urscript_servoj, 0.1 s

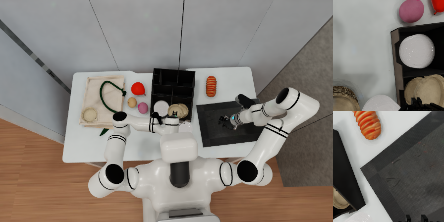R joints 87 51 -42 108 55 7 -53, 283 -267 131, 13 23 -97, -49 -83 -26, 22. L joints -69 -110 -40 -94 -37 89 5, 330 -7 129, 39 -7 -92, 90 -19 40, 3. Camera -40 37 1278, 34 0 -94, -4 -100 -1
servoj([1.5202, 0.8941, -0.7246, 1.8822, 0.9577, 0.1290, -0.9334]) # right
rq_move(167) # right
servoj([-1.1986, -1.9232, -0.7062, -1.6378, -0.6518, 1.5560, 0.0809]) # left
rq_move(244) # left

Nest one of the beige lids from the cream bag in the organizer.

servoj([1.5106, 0.8893, -0.7142, 1.8849, 0.9566, 0.1166, -0.9366]) # right
rq_move(164) # right
servoj([-1.2433, -1.9640, -0.7261, -1.5807, -0.6570, 1.5487, 0.0806]) # left
rq_move(255) # left
